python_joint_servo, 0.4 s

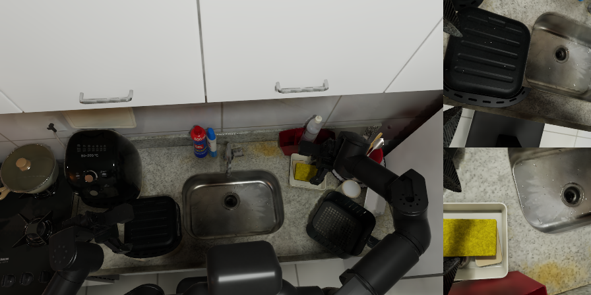R joints -99 -56 124 -85 -39 28 48, 490 -353 118, 4 17 -98, 97 -24 0, 88. L joints 47 61 48 -146 1 48 -85, 263 341 241, 9 -33 -94, -96 -27 0, 90. Camera 40 38 1377, 42 -2 -91, -6 -100 0
right.servo_j([-1.733, -0.974, 2.157, -1.484, -0.679, 0.482, 0.841])
right.gripper.move(0.088)
left.servo_j([0.812, 1.057, 0.845, -2.552, 0.024, 0.842, -1.481])
left.gripper.move(0.090)

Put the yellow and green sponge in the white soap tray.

right.servo_j([-1.919, -1.120, 2.173, -1.800, -0.671, 0.677, 0.861])
right.gripper.move(0.087)
